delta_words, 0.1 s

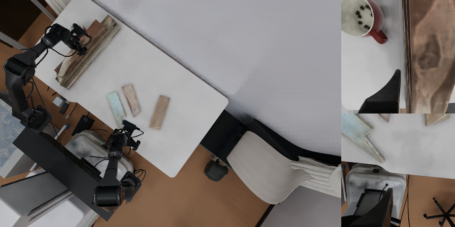R -227 1249 -36, 1 100 -2, 89 -2 -46, 99. L -515 1269 472, 0 100 2, 77 1 -63, 82. Camera 1443, 0 100 8, 100 0 0

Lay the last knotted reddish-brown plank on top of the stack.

R right 0 tipaway 0 open 1 L right 0 tipaway 0 open 17
